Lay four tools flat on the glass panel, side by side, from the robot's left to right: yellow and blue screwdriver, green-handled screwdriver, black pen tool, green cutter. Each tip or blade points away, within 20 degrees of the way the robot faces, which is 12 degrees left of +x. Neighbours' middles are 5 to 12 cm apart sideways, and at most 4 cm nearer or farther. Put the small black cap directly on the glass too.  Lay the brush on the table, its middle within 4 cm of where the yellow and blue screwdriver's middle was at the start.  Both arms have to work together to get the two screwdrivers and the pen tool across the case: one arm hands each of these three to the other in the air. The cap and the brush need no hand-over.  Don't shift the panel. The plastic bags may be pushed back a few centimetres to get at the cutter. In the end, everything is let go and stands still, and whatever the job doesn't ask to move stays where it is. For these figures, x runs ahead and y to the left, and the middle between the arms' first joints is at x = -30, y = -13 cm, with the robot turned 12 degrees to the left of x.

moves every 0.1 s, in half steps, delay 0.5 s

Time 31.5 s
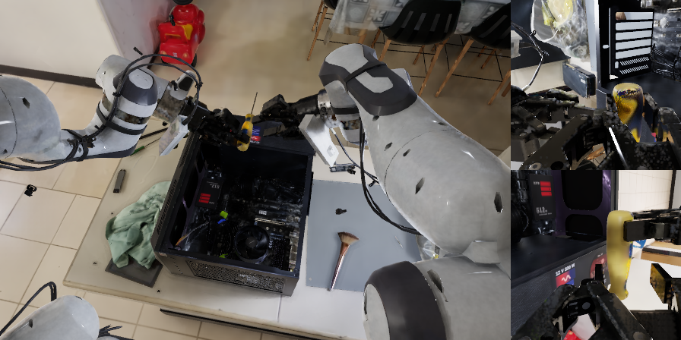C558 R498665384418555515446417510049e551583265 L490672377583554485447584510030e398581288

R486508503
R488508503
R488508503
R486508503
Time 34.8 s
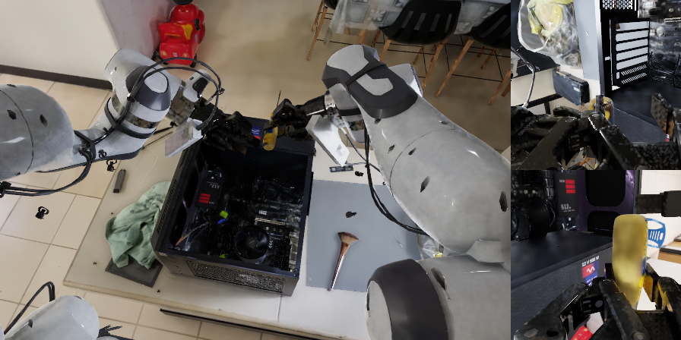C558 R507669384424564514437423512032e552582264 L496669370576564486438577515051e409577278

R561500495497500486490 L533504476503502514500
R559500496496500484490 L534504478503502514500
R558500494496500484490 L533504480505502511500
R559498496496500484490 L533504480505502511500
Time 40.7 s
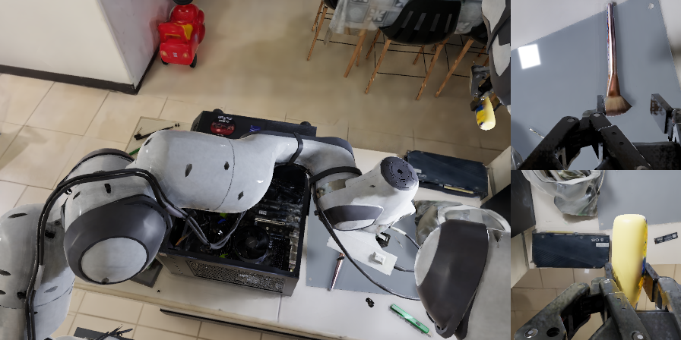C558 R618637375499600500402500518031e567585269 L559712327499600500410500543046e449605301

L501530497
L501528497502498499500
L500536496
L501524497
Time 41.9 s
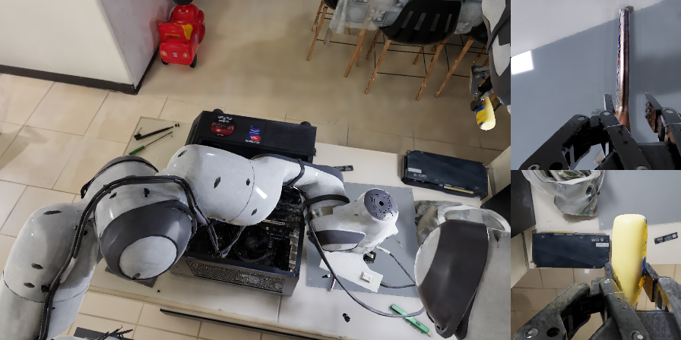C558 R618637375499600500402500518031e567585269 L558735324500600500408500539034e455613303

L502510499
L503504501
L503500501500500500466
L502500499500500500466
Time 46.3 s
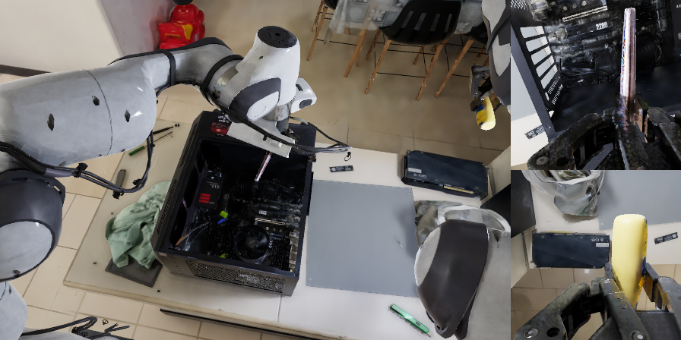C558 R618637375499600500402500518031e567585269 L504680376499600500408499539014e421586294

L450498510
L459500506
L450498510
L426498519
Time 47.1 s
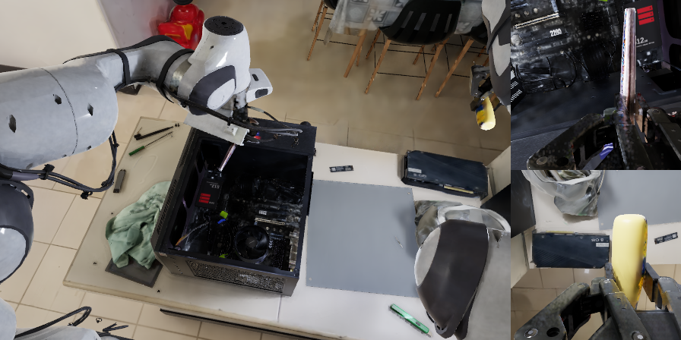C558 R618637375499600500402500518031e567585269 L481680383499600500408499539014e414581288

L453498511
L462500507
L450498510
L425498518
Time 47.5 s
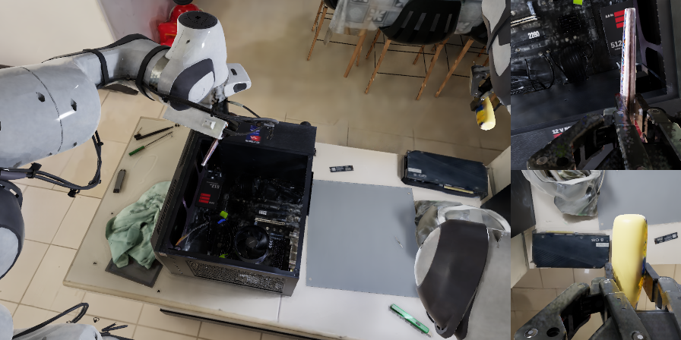C558 R618637375499600500402500518031e567585269 L470680387500600500408500538014e412580286

L451500511
L460502508
L452502509
L427504517
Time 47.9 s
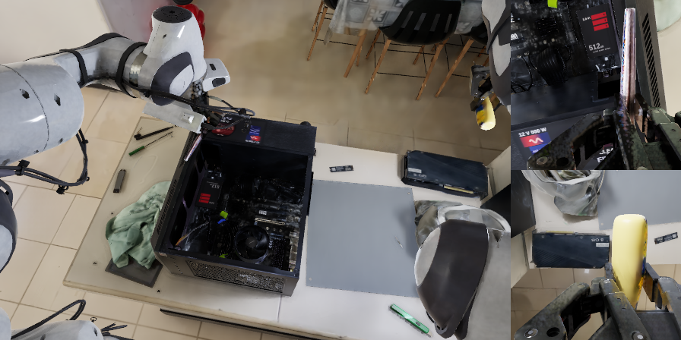C558 R618637375499600500402500518031e567585269 L458680390500600500407500538014e410579285

L452502509
L462512502
L453520502
L429528505
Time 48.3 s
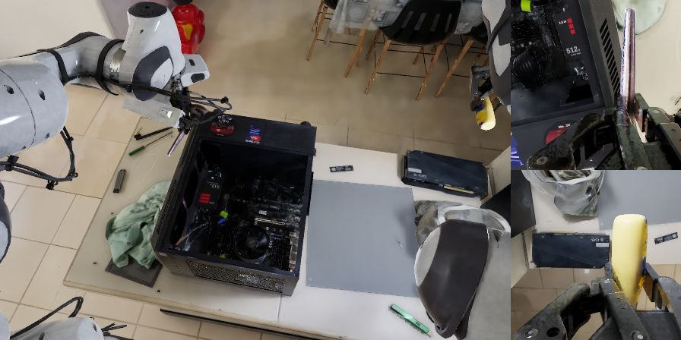C558 R618637375499600500402500518031e567585269 L447680393500600500407500538014e408579285

L454518504
L470526495
L466536490
L443552488
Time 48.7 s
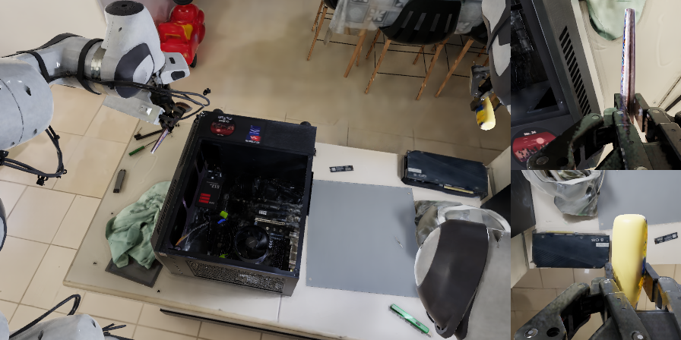C558 R618637375499600500402500518031e567585269 L436682396500600500407500538014e406579285

L463534494
L477534490
L476542484
L461562479
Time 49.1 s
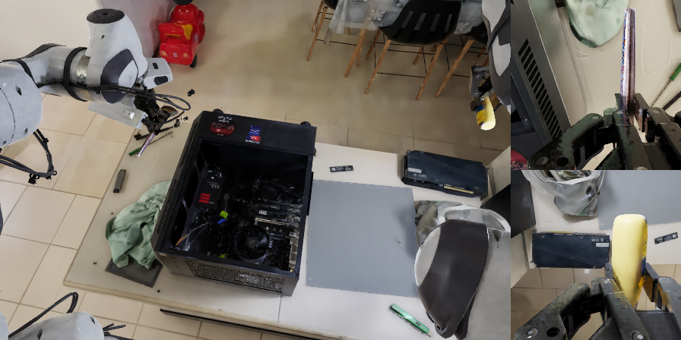C558 R618637375499600500402500518031e567585269 L425687396500600500407500538014e404580286

L471544488
L476536488
L474542483
L463562478
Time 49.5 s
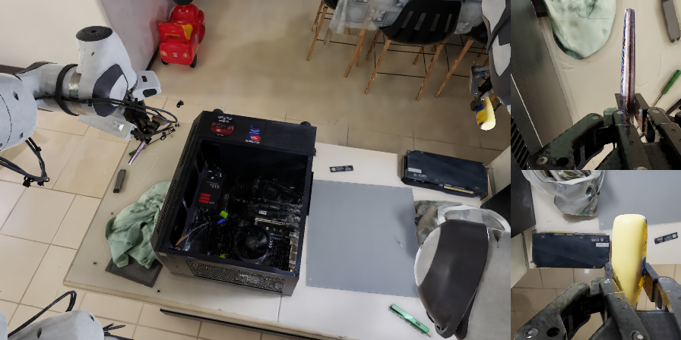C558 R618637375499600500402500518031e567585269 L418696394500600500407500538014e402580287

L473544487
L477536490
L472540485
L466554481
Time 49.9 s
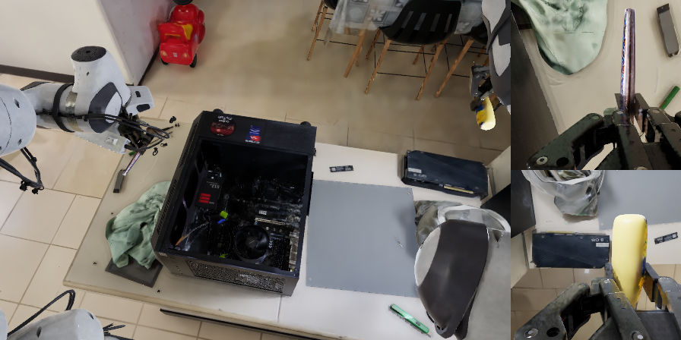C558 R618637375499600500402500518031e567585269 L411705391500600500407500538014e399581289

L473546487
L483528490
L487520490
L485520491
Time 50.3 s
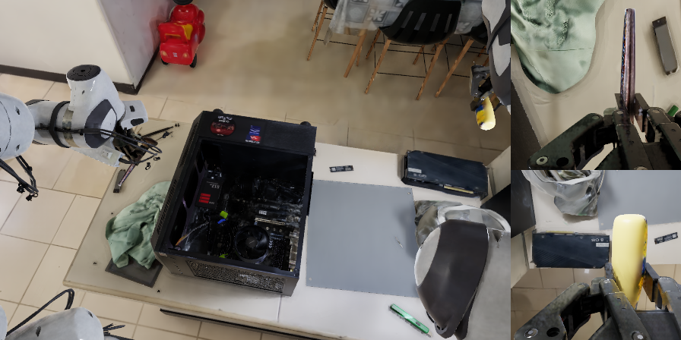C558 R618637375499600500402500518031e567585269 L405715389500600500407500538014e397583292

L487516495
L491512495
L493512494
L493512494
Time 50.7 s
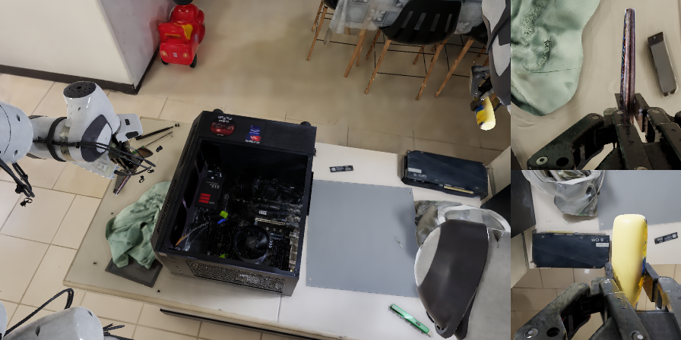C558 R618637375499600500402500518031e567585269 L400724386500600500408501538014e393585295

L491510495
L494506496
L494506496
L497504497
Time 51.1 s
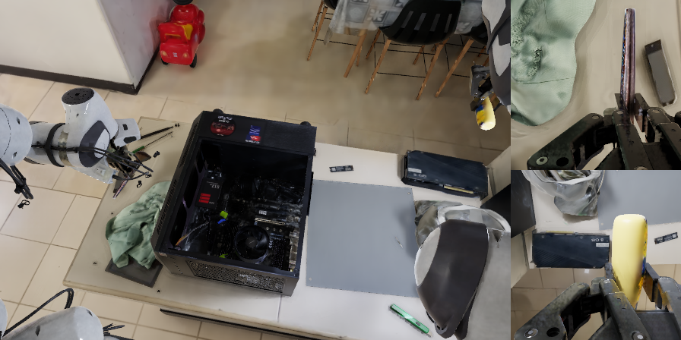C558 R618637375499600500402500518031e567585269 L398728385500600500407500538014e392586296

Le509498501
Le510496498
L504496498
L501496497
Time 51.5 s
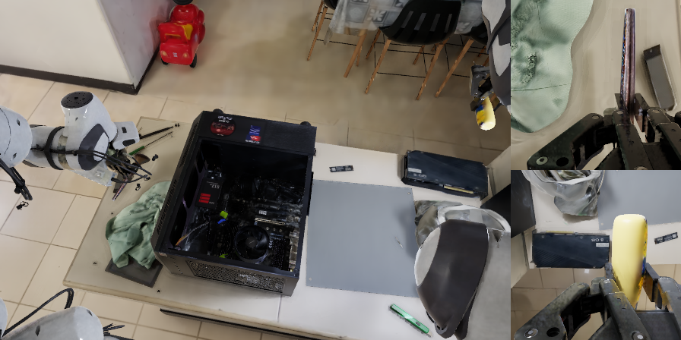C558 R618637375499600500402500518031e567585269 L397730384500600500407500538014e392586297

L498496496
hold
hold
hold
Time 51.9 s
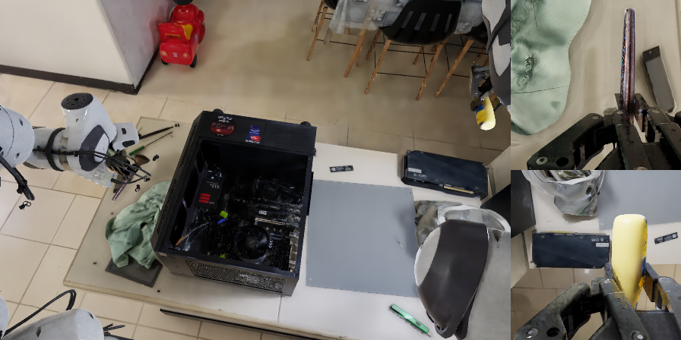C558 R618637375499600500402500518031e567585269 L397730384500600500408500538014e392587297

hold
hold
R495508498 L500506500
R489516494 L501512502
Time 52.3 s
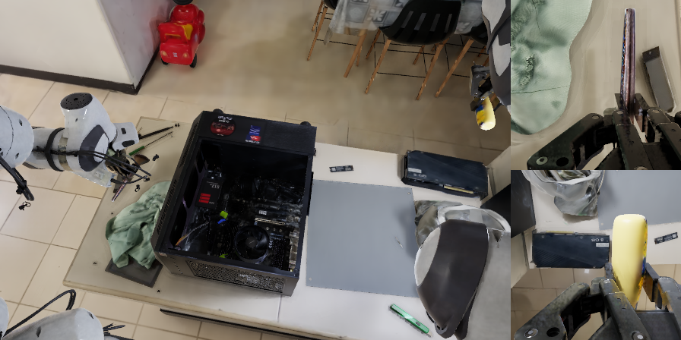C558 R618637375499600500402500518031e567585269 L397730384500600500407500538014e392586297

R477530490 L502528504
R468538485501500502490 L500538506
R464544485 L500538504
R466544486502500504490 L498528505
R466544486 L498514505
R465544484502500504490 L500508504
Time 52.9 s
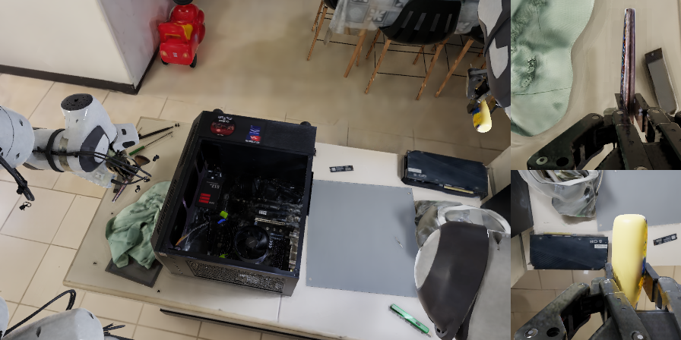C558 R616639375499600499402499518031e566585267 L397731384501600500407501538014e392587298

R465544484 L499504503501500502518
R465542484502500504490 L499504503501500502518
R464542486 L499504503501500502517
R466542486502500504490 L501504502501500502508
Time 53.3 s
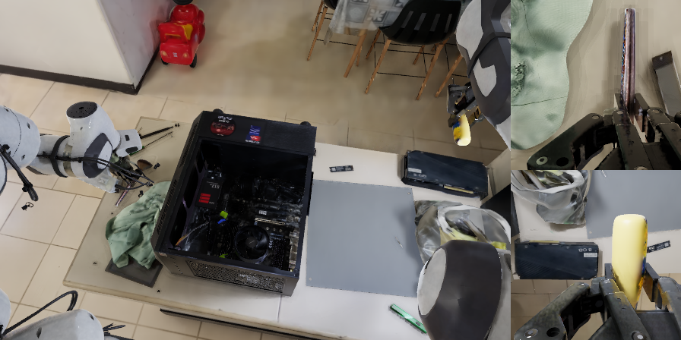C558 R609648372497600500402497518031e564581262 L397738384501600500407501538014e391590302

R464542486 L499504503
R464542485502500504490 L499502503
R464542485
R464542486503500503490
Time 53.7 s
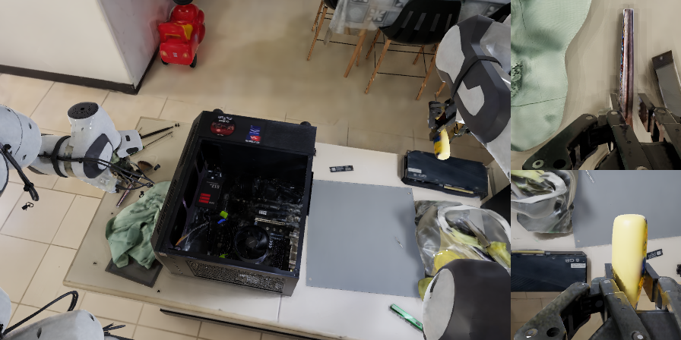C558 R602658369494600500402494517031e563579257 L397738384500600500407500538028e391590302

R464542486503500503490 L502484504
R464542485502500504490 L503466507
R466540486502500504490 L506444521499504498500
R468538489 L511438532499508498500
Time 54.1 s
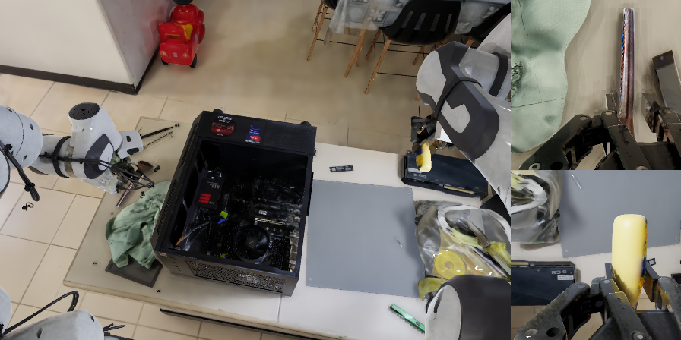C558 R594667366492600500402492517031e563578254 L397739384500600500407500538031e391590303

R477526492502502504490 L508456529497506499500
R475528491 L511470532497510499500
R471534488502500504490 L515472542499516498500
R462544485 L513472549499518498505
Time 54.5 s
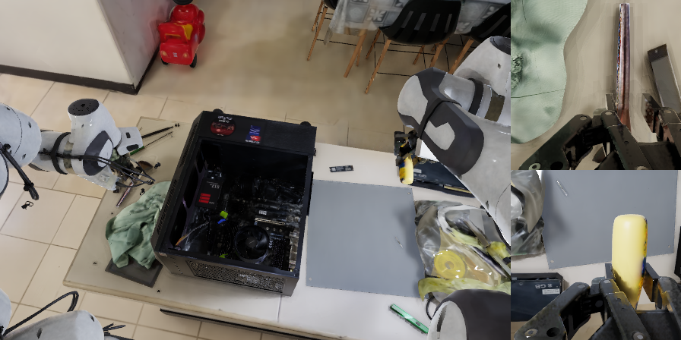C558 R587676363489599501402489517031e562577251 L397734386499600501408499539031e392589301

R462544485502500504490 L512476540497518499505
R464540486 L511482537500518500505
R464542486502500506490 L512484540500518500500
R465542488 L510484541498518501500
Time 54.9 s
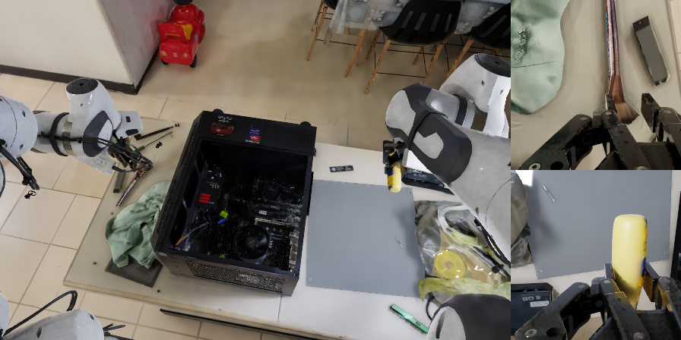C558 R582682361487599501402487518031e561577251 L399725393499600500411499545031e393588300

R465544488502500504490 L511484543497518499500
R465544488502500504490 L511486543499518498500
R463544489 L511488543500518500500
R465544488502498504490 L511490543498518501505
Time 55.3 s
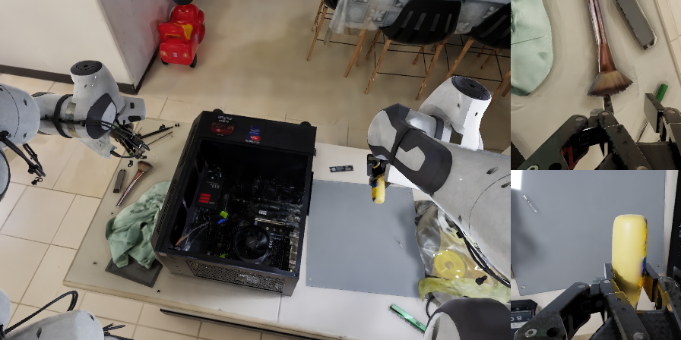C558 R575692358485599502403485518031e561577251 L401720402500600501418499557037e392590303

R465544488 L514490544498518501505
R465544488502500504490 L512492545499518498505
R465544488502500504490 L511494543499518498500
R462542487502500506490 L511496543499518498500
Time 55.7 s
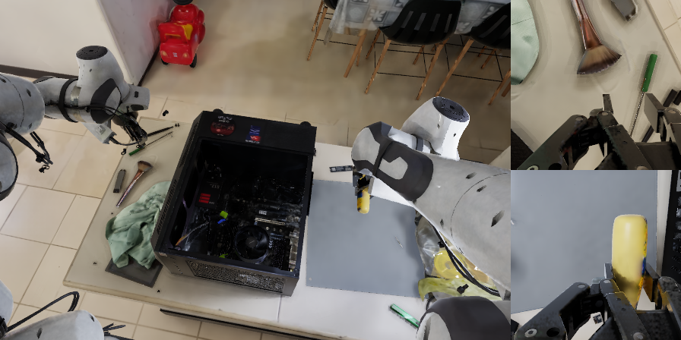C558 R567701355482598502403482518031e559577252 L404718411500600500426500567037e392594307

R465544488 L512496545498518501500
R465544488503500503490 L512496545498518501500
R468540491 L510496541500516500500
R478526494 L507498527500510500500
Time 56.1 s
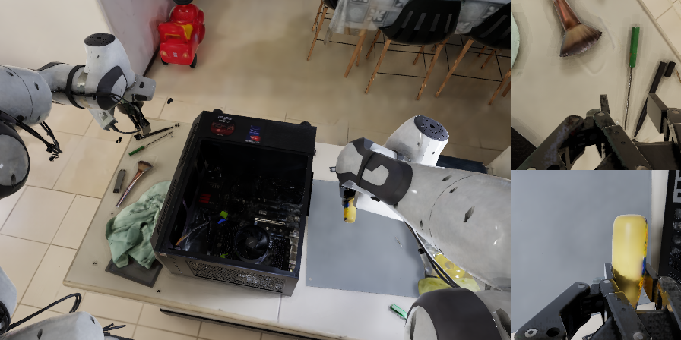C558 R560710353480598502404480517031e558578255 L406716420500600500436500577043e391599313

R483520496501500502490 L506498519500508500505
R483518496 L506498519499508498505
R485520495501500502490 L506496519499508498500
R488516496 L504498516497506499500
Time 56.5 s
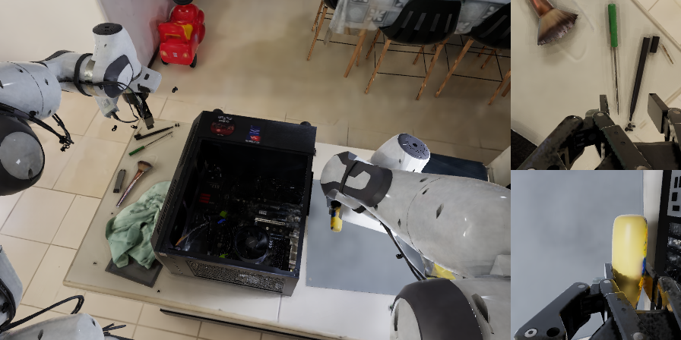C558 R553719350477597503404477517031e556580258 L408716429500600500446500584044e392606318

R488512496 L505498511500504500500
R492508497501498502490 L504498509
R493510499 L500498506500504500500
R493510499 L501498508
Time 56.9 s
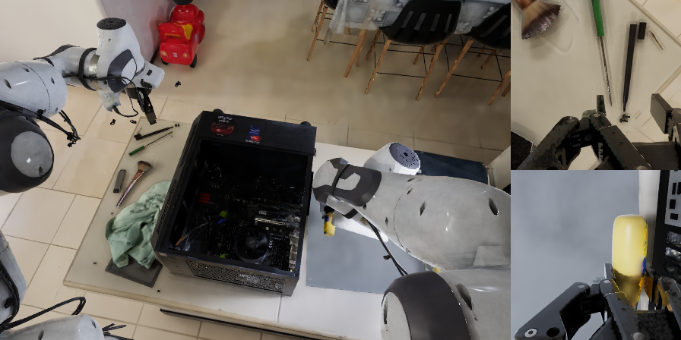C558 R549723349476597504404476517031e554581261 L410716434500600500452500587049e392610321

R490512497 L504498509500504500500
R491510499 L505498507
R496504500 L502498504
hold
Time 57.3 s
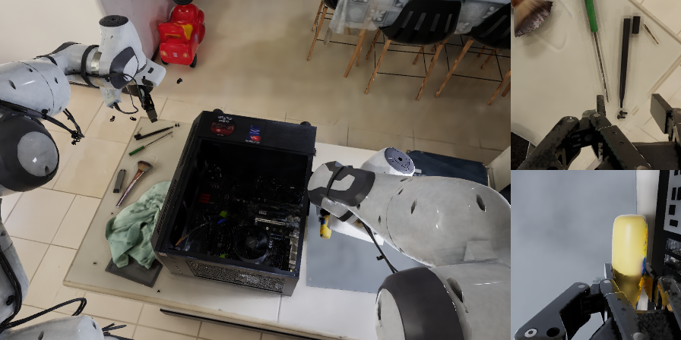C558 R547726348476597504405475517031e553581262 L410716436500600500454500589049e393612323

hold
hold
hold
R500504500 L495506498
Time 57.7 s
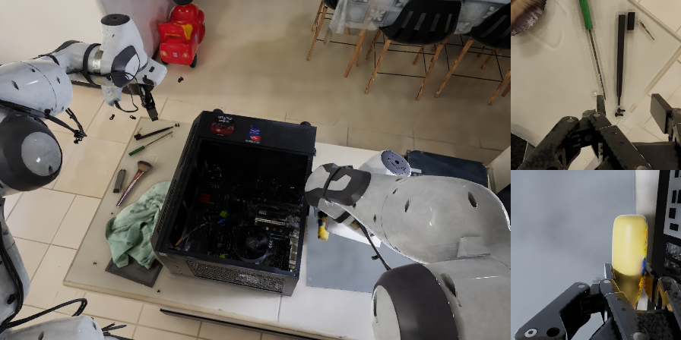C558 R546727347475597504405475517031e553582263 L411716437500600500456499590049e393613324

R501508502 L492516497
R501520502501502502490 L483534494499502498490
R500530504 L475546493499502498490
R500534504 L471552492500502500486
R500530504 L472550494500502500493
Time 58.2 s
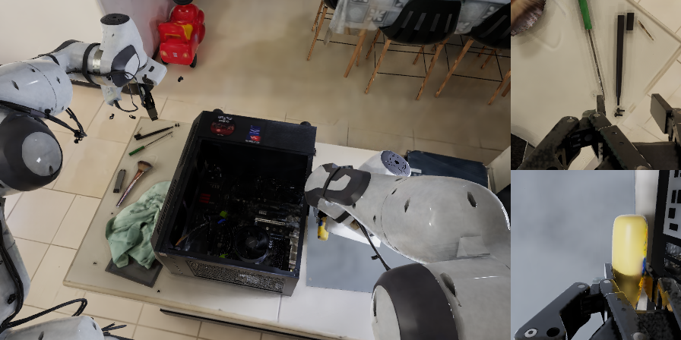C558 R546727347475597504405475516031e553582264 L410716438499600500456500590049e393614324

R499518503 L478546494500500500488
R501510502 L481542497502500499494
R501506502 L488532498
R499504503 L495526498
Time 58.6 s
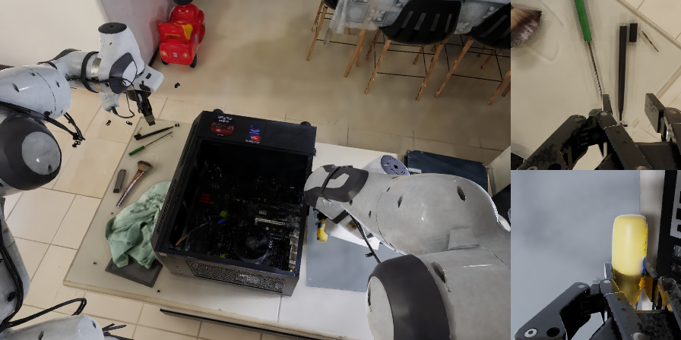C558 R546732347475597504405474517031e552584266 L406723436500600499457501590038e391616325

R501504502 L497522499
L497522499
L498518501
L498512501
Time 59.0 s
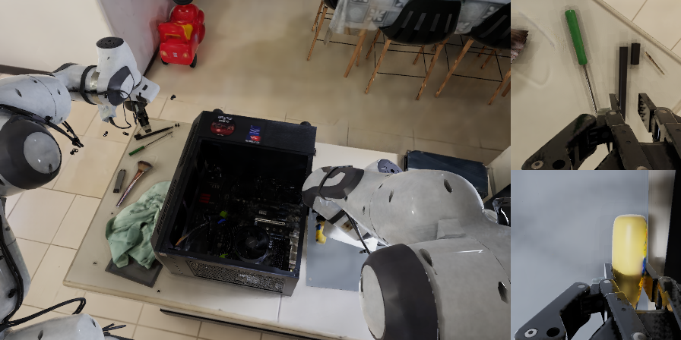C558 R546735348475597504405474517031e552585270 L402733435500600499457501590025e389619326

R501502502500500500516 L498512501
R501502502500500500516 L498514501
R500502500500500500516 L499514503
R500502500500500500510 L501510502
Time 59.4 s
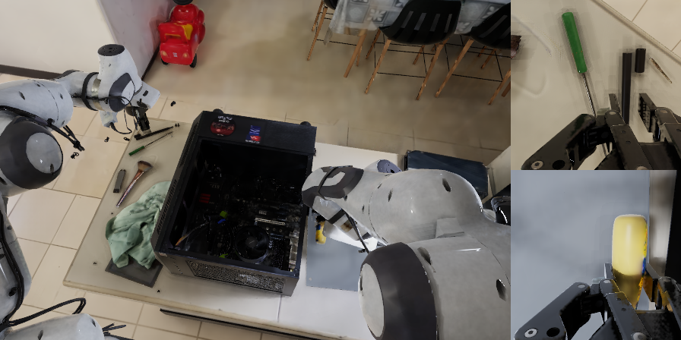C558 R546736348475597504405474517031e552586270 L401737434500600499457501590026e388621327

L501504502
L499502503500500500474
L498500501500500500474
L498502501500500500477
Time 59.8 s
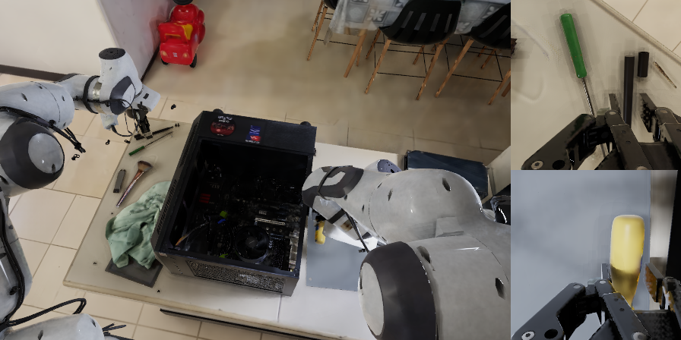C558 R546736348475597504405474517042e552586270 L401740434500600499457501590026e388622328

L500502500500500500488
L500500500500500500492
L500500500500500500492
L500500500500500500492
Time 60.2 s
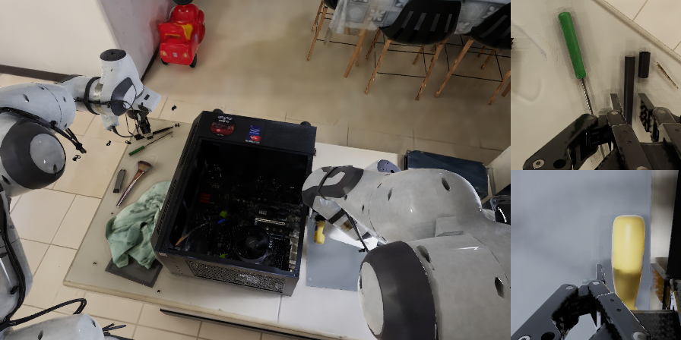C558 R546736348475597504405474517048e552586270 L401741435500600499457501590017e388623328

hold
R500488500 L504482498
R502474499 L505462496
R503438497499500503500 L522424485498494494491
R506414493500500504500 L536400472498488490491
R503400492501500508500 L548396463497486486491
R501404491499498509500 L554404457496486484491
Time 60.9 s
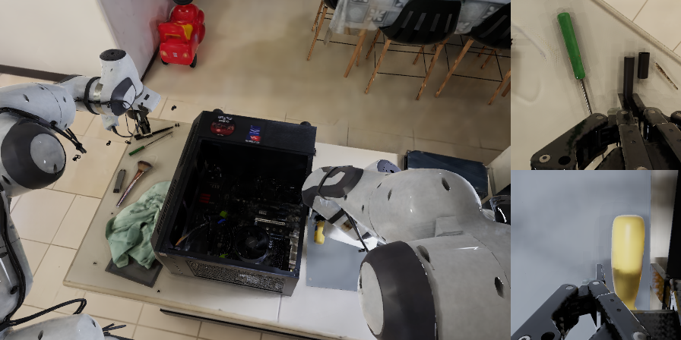C558 R546736348475597505405474517048e552585270 L401741435500600499457501590008e388622327

R501408493499498509500 L560412456496486484491
R503404497500500511500 L558410457496484484491
R495404498500500511495 L559406454494484485491
R490406502500500511495 L559408454494484485491
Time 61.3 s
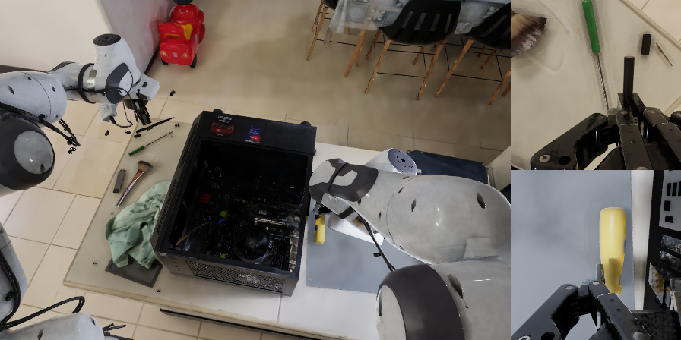C558 R547723349472596506406471517048e554581261 L407725432504600499452503588008e389613323

R475414512499500509495 L563418453494484485491
R467422520500500511500 L568428451494486485491
R459442527500500511500 L560448456491486484491
R456456529500500511500 L551462462491484484491
